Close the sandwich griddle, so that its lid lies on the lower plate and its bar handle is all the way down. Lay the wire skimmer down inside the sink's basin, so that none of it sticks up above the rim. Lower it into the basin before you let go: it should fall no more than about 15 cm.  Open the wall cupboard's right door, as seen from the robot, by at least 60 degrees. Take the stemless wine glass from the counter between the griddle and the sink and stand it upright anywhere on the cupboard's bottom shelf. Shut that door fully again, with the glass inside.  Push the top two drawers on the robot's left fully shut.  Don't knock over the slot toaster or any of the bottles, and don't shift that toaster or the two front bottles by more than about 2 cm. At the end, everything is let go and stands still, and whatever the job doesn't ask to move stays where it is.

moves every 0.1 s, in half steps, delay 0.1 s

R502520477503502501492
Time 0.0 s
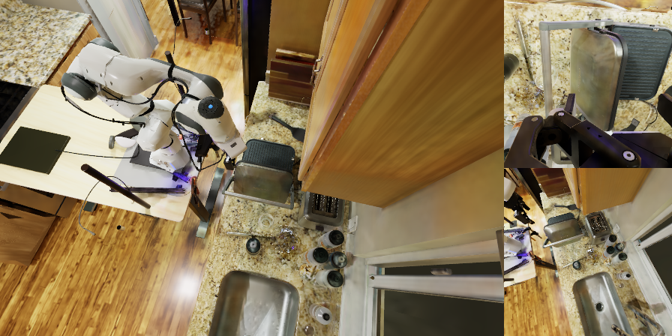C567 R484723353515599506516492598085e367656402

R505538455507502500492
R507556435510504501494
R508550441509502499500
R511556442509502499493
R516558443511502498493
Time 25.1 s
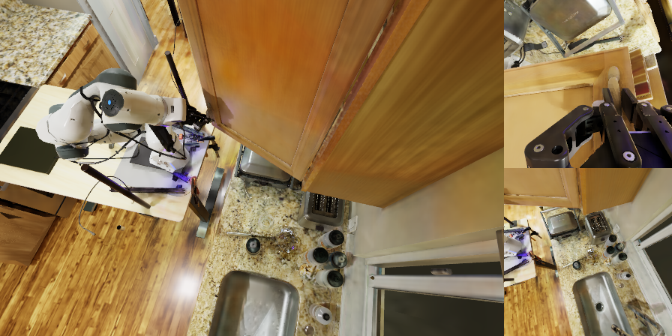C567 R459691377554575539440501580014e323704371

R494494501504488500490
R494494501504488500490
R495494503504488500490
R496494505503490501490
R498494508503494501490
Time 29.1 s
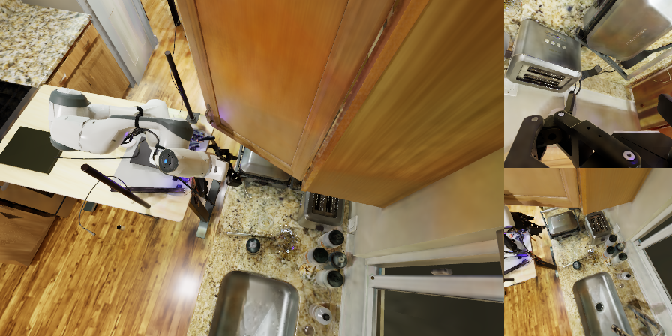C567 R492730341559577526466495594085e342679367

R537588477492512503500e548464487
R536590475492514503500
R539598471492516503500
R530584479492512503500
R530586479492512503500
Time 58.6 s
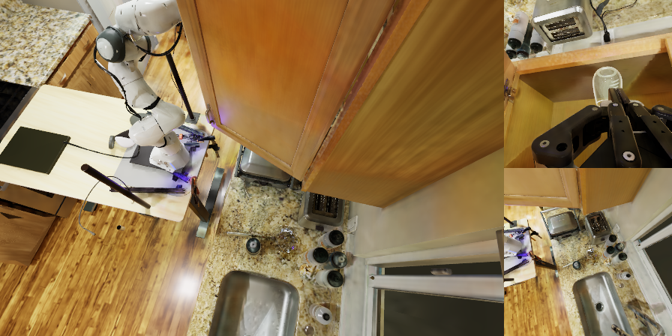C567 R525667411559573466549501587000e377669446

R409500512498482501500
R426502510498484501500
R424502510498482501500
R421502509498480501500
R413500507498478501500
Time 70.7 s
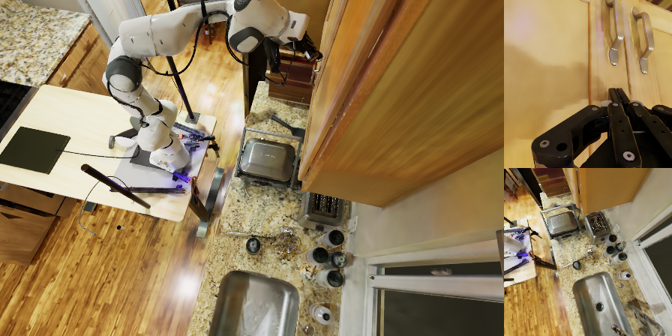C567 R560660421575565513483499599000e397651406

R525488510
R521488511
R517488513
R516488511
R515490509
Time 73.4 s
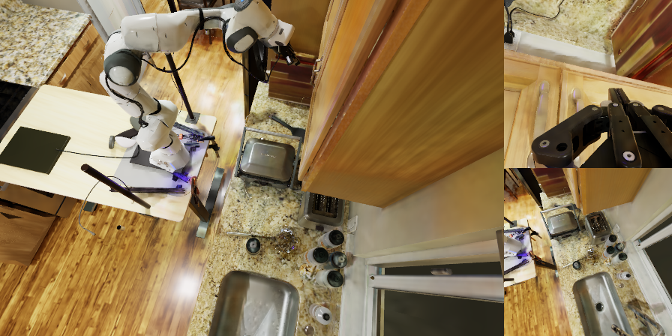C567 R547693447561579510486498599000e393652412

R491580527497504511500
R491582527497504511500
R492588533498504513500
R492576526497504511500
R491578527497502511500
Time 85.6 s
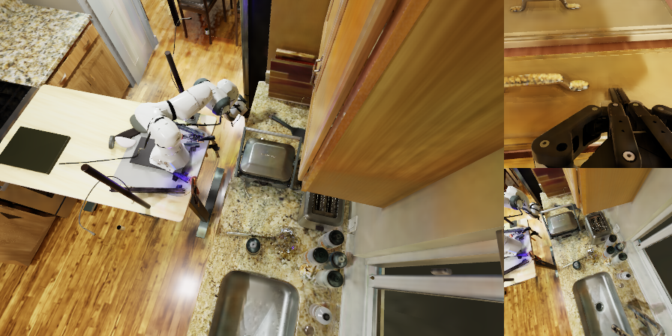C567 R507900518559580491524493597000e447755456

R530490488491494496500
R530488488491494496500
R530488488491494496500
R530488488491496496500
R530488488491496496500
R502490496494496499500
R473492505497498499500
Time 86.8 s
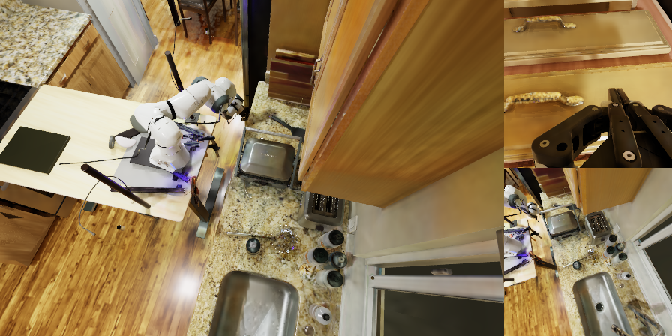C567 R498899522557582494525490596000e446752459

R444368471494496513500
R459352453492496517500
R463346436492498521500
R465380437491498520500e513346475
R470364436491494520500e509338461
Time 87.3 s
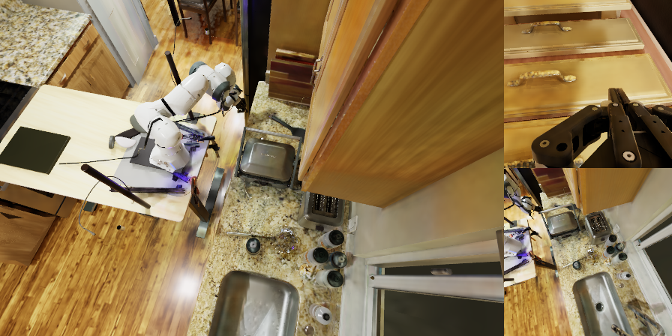C567 R491879525550587497525490596000e449729459

R472352435490492522500
R475334433490492525500
R478366438491492520500
R482360433491492520500
R481358427491490520500
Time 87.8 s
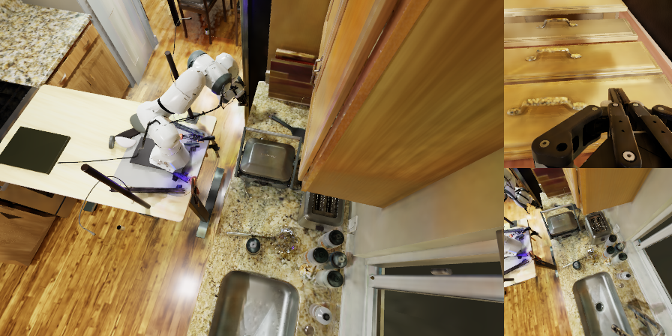C567 R492856521540592498525492597000e453708450

R481344424491490524500
R482378433492490517500
R486372424492490517500
R485370415493490519500
R490360405493490523500
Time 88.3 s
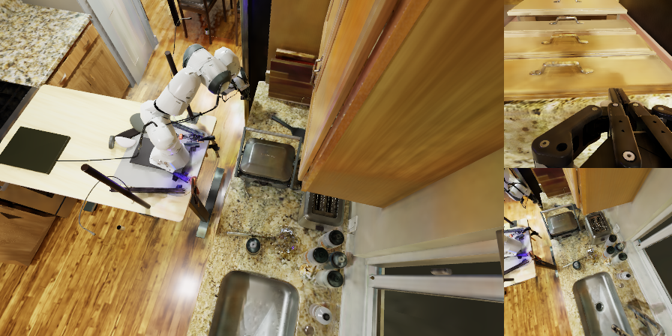C567 R495832515528596499523494597000e453689435

R499350392494490520500
R492388404492490514500e440398426
R492396392490490511500
R486398386490490514500
R495392374491490515500
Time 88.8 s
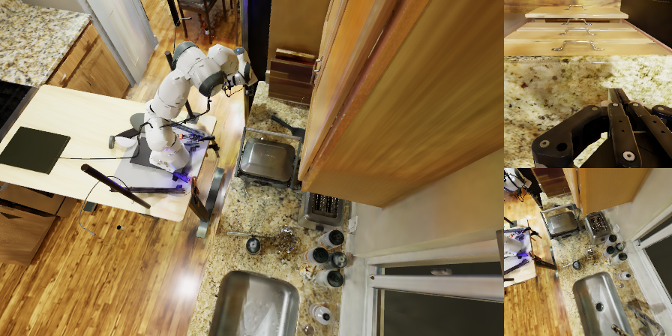C567 R501810504518598502522494597000e447674420

R507384355491490515500
R497418377487492510500
R495428371486492508500
R492434369487492510500
R493438368489492509500
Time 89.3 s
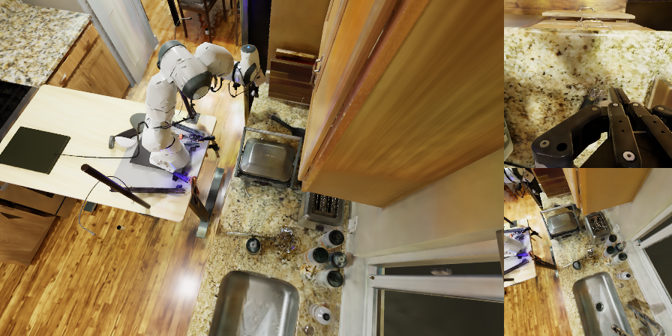C567 R508794488512599503520495598000e439664410

R498442367488492507500
R495450374488492507500
R481466401488492507500
R482472406490492506500
R485474403490494506500
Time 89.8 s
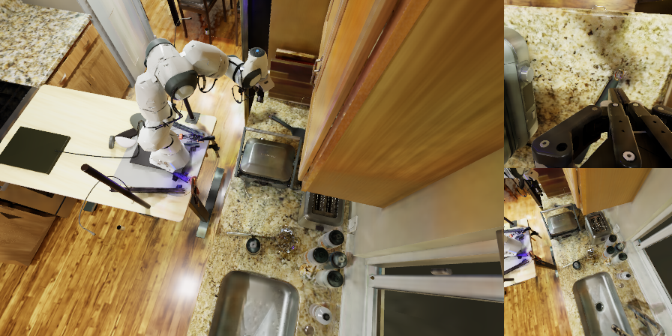C567 R514785471509600503518496598000e430658405

R489472394491494505500
R485476408491494505500
R485478403491494505500
R483478400491494505500
R486478391493494507500
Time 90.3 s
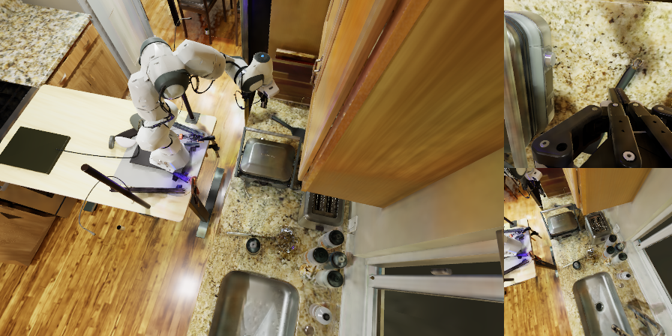C567 R519780458509600502517496599000e424656404

R482480406493496507500
R479482402491496505514
R477482402493496504508
R476482393494494506505
R472484409494494506500
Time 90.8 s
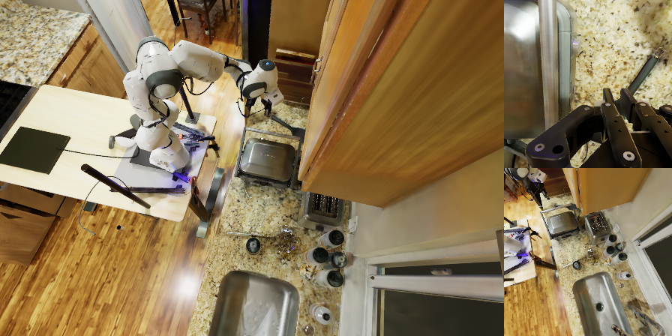C567 R523777441508600502516497599010e420655403

R468486407494496506504
R465488406494496506505
R465488397496496505500
R462488413496496505500
R461490411496496505505
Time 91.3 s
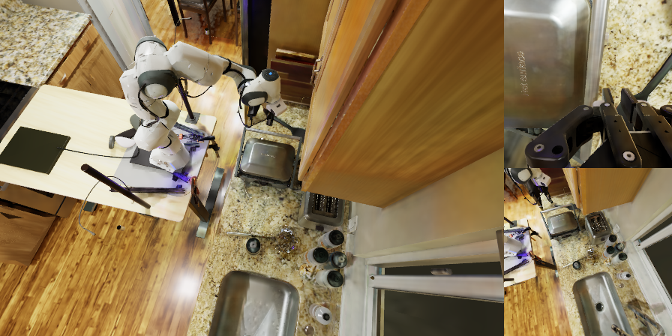C567 R525775425508600501515498599014e417654402

R458492409496496505505
R455492401496496505505
R456494417498496504500
R453494416498496504505
R450496416499496503505
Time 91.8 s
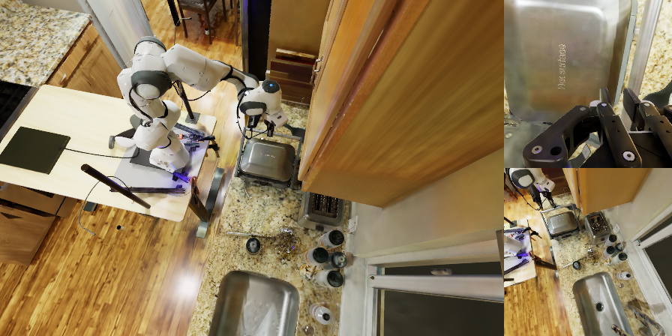C567 R524775410508600500515499599019e415653401

R449498407
R453498423
R450500423498496501505
R450502423499496498505
R447504415
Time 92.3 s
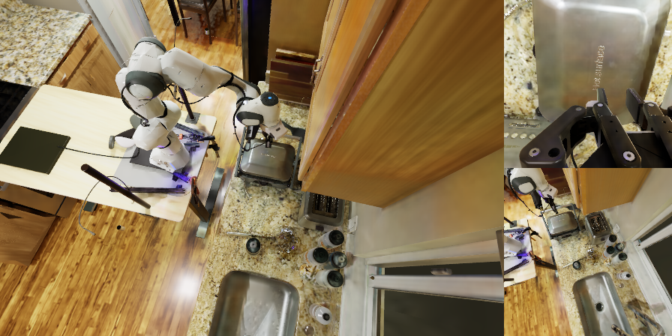C567 R521775394507600499514500599029e413652400

R451502429
R449504428500496496506
R447506427500496496505
R443508420500496496500
R447506434
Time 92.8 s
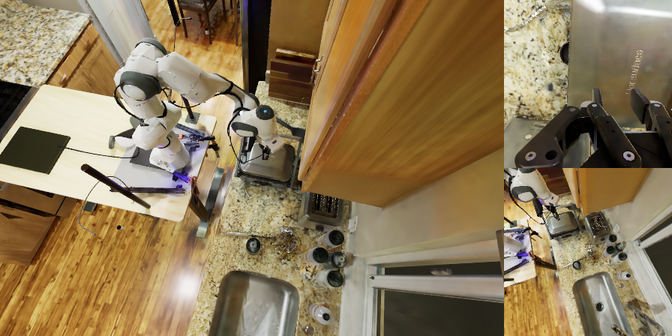C567 R518777380508600498514500599034e412652399

R446508435500496496506
R445510433500496496506
R439512425500496496500
R445508438
R443510439501496494505
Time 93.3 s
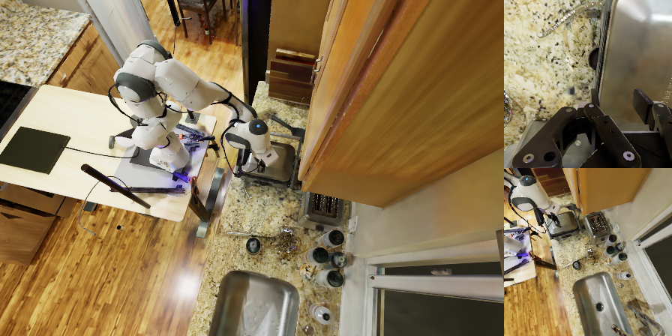C567 R512780363510600497513501599040e411652396

R442512437501496494505
R438516430500496493500
R445514445
R444516443
R447520441501496494500
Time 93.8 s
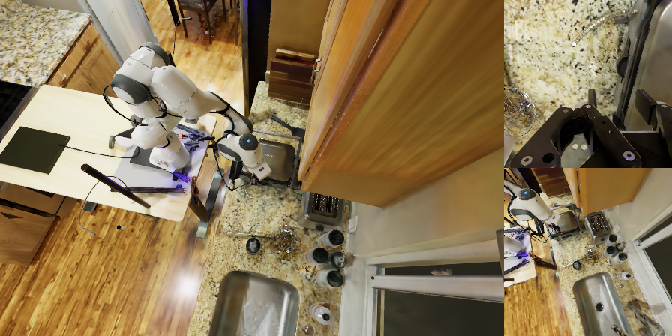C567 R506782351512599497513501599045e410652394

R445524433501498494500
R452522445501498494500
R451526443501498494500
R454530441500496493500
R450532435500496493500
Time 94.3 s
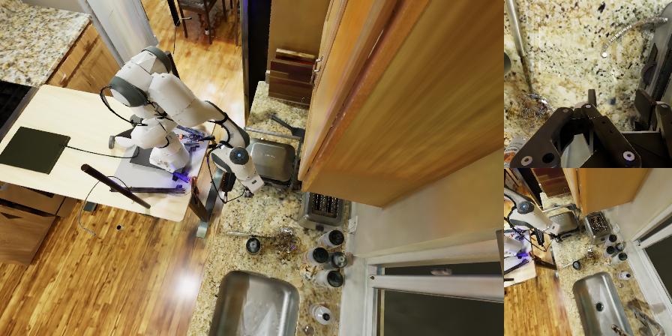C567 R500785338515599496514502599045e411652391

R456528447501496494500
R456532445501496494500
R459534441500496493500
R458536432499496491500
R464530445500496493500
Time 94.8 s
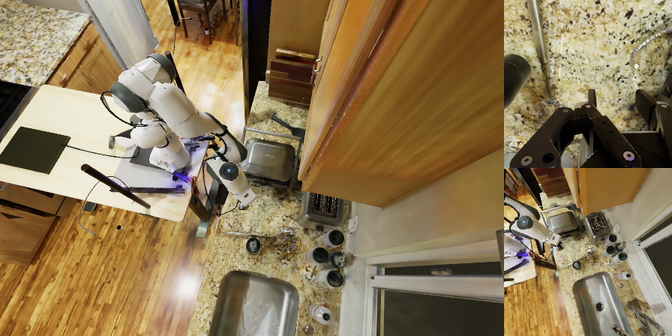C567 R493791324519598496513502599045e414654385

R466534441499496491500
R471538438499496491500
R470544429498496489500
R475538440499496491500
R476546439498496489500
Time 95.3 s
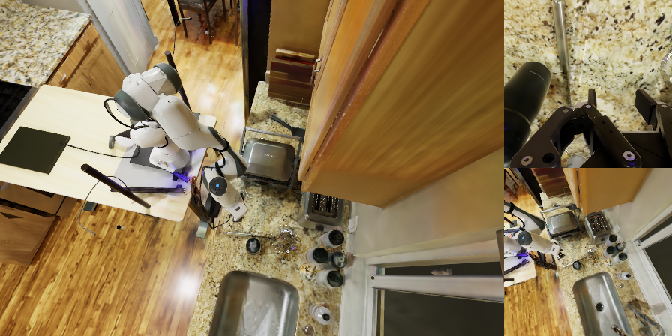C567 R489797313524597495513501599045e418656378

R481552439497496488500
R485556438498496485500
R487550449497496488500
R493552458497496488500
R500548469495496489500
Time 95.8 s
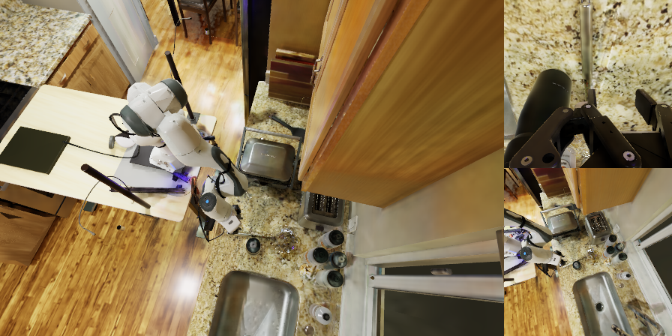C567 R485806301531595495513501599045e422661367

R502544477495496489500
R503538482496496490500
R500532486497496492500e508522467
R497524488496496493500e507518477
R498520489497498495500
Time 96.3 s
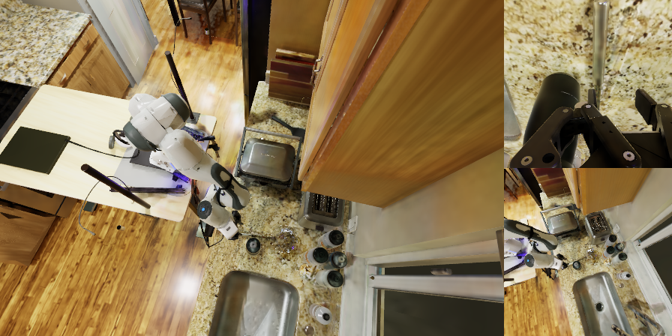C567 R486814297537593495512501599045e423667358

R497516492495498496500
R496516493495498496500
R494516494495496496500
R492512495496496498500
R491508496
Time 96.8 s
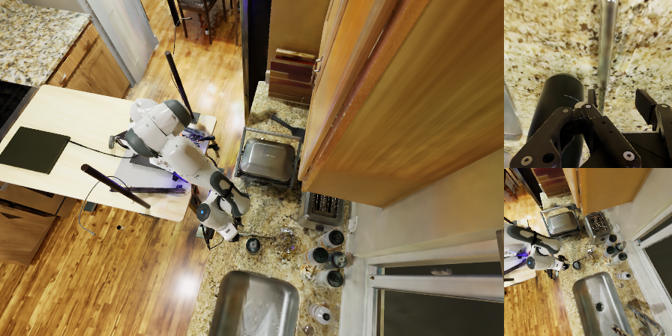C567 R487818295541591494512501599045e424670354

R491502501
R493500504
R491498505
R491498505
R490498504
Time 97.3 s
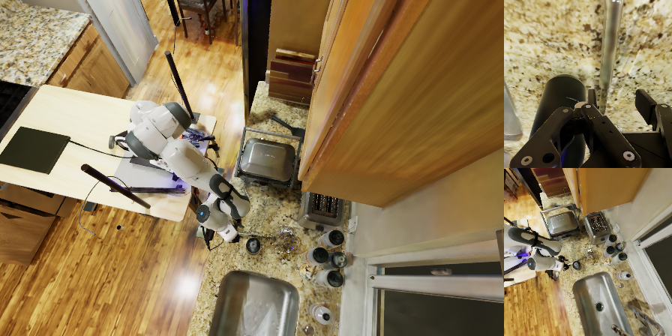C567 R487818294541591494512501599045e424671352

R491498505
R493498507
R494498506
R494496506
R494496506
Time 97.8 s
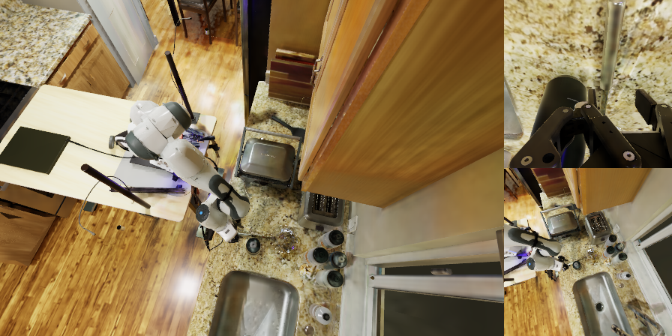C567 R487818294541591493511502599045e424671352

R496496505
R498494504
R499494503
R501494502
R501496502
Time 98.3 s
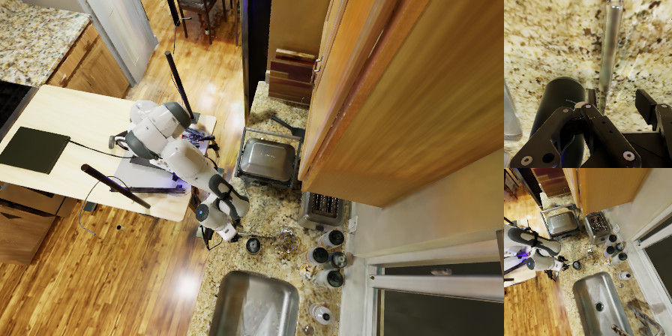C567 R486818295541591493511502599045e424671353

hold
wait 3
R511524498
R517546494500498500500
R517546494
R516560488
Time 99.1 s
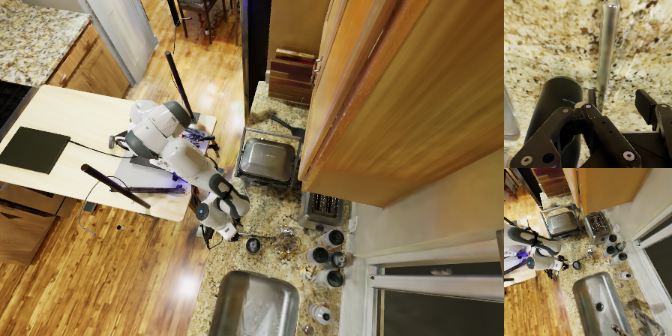C567 R487819296541591494510502599045e424671352

R517564482
R515560479
R514558477
R513552475
R511546477
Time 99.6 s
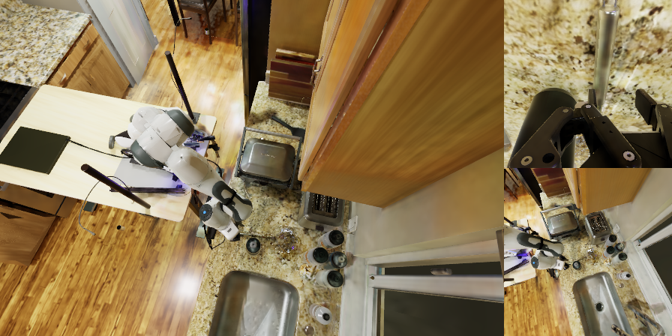C567 R488828297540592494509502600045e426676347

R511538477
R511536479
R511534479
R509536480
R509536480
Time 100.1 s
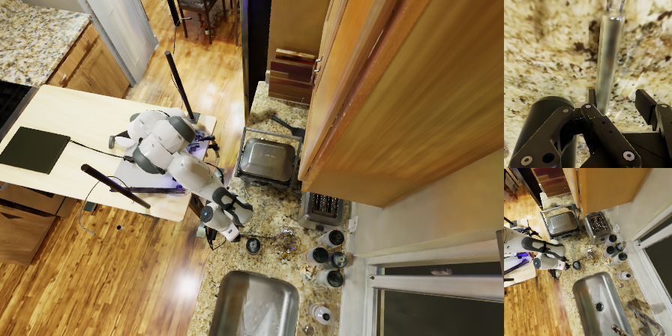C567 R488831297540592494509502600045e427680344

R507532481
R507526481
R507520481
R507518481
R507516481
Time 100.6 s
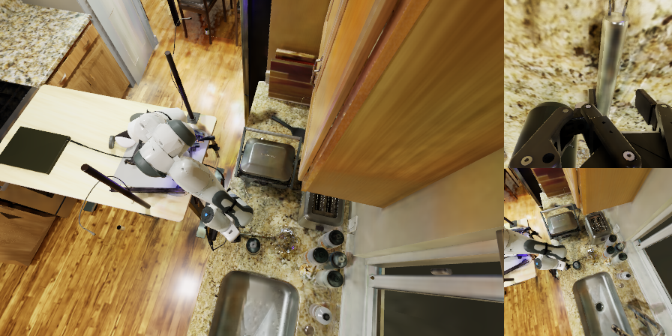C567 R488833296540592494509502600045e427682342

R506516482
R505516485
R503512489501500497460
R503508493501500497460
R501502497500500500460
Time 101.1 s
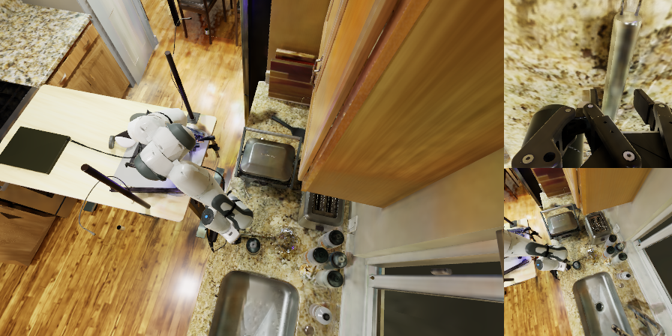C567 R489835294541591494510502600036e427684340

R503498501500500500469
R502496503500498500479
R502494503500498500480
R499496503500500500480
R499496503500500500480
R499496503
R499496503
R499496503
R498496501
R498496501
R498496501
R498496501
R498496501
R498496501
R498496501
R499496503
R498498504
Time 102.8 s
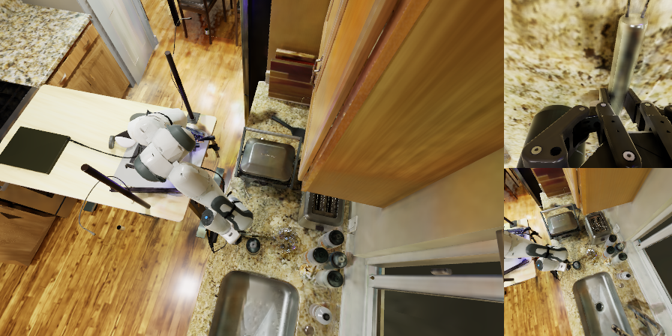C567 R489836294541591494510502600020e426685339

R498498504
R498500504
hold
hold
hold
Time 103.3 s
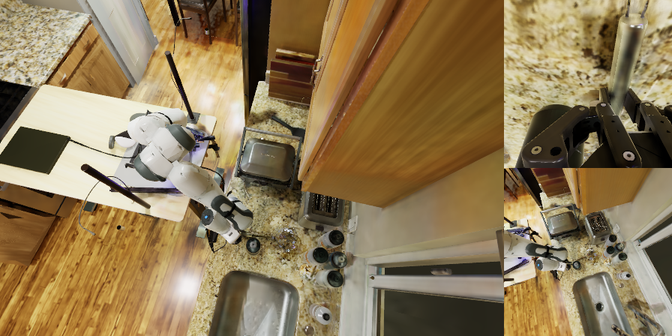C567 R489835294541591494510502600020e426684340

hold
R496474500
R490448504
R485408509
R481374519502502499490
R480348532502506499490
R474332542502510499490
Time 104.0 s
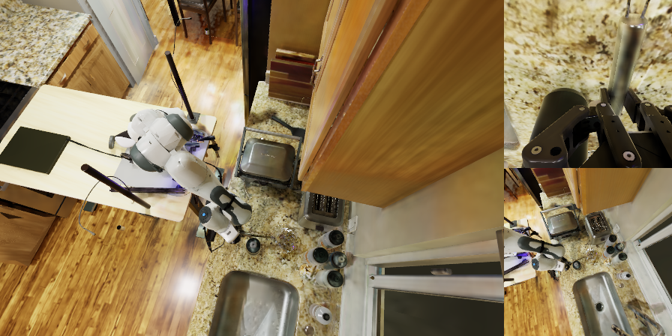C567 R488822293541591491512504599020e424674350

R471326551503512501490
R466328556504514500490
R464330560504516500490
R462334561504518500490
R463336554504524502490
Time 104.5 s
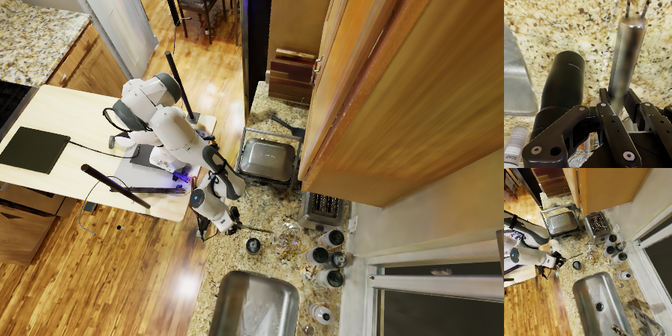C567 R485793299541590487520504598020e416657374

R462336545505528504490
R462344512506536510490
R460354478508542514490
R463396440511544517490
R472436414512542519490
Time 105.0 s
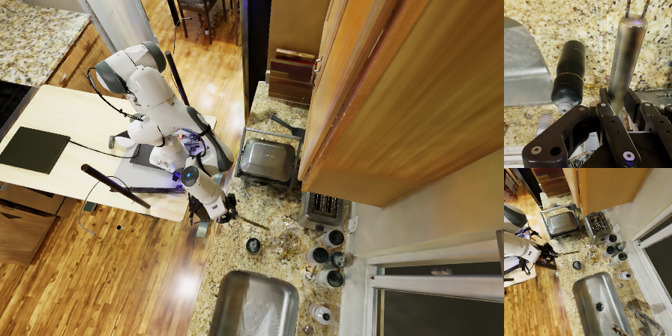C567 R479761302534592482542502591020e403651399

R485466403513536518490
R499494392515532517490
R508512384517530516490
R516524377517530516490
R519524394514522510490
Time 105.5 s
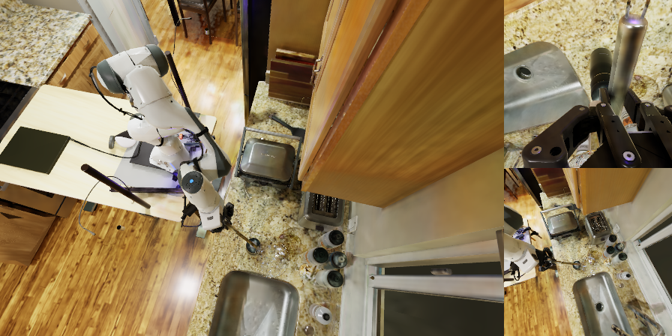C567 R475757288521596482561502579020e405651395

R521532393514520508490
R521538393514520508490
R519542387512520509490
R518538400511516507490
R518546397511516507490
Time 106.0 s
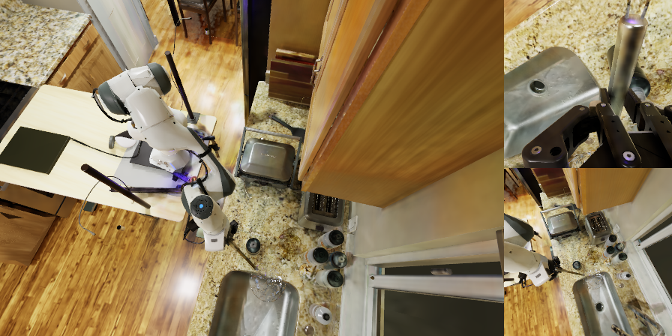C567 R477761275516598485570500572020e408654379

R517552395510516505490
R519560390510516505490e537562378
R515554403510514505490e535558396
R518562404510512505490
R522568406510512505490
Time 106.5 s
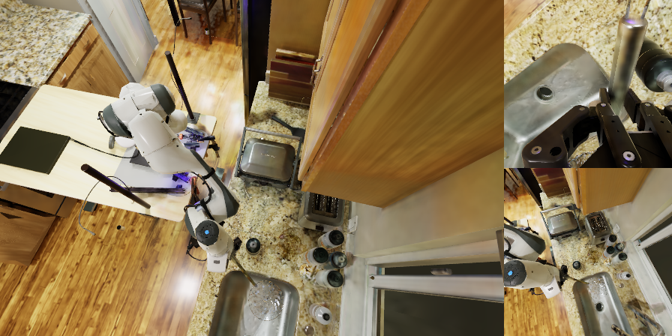C567 R479769260513599490576496565020e412661362

R522574402509512504490
R518566411508510505490
R515572411508510505490
R517578410508508505490
R519584406507510503490
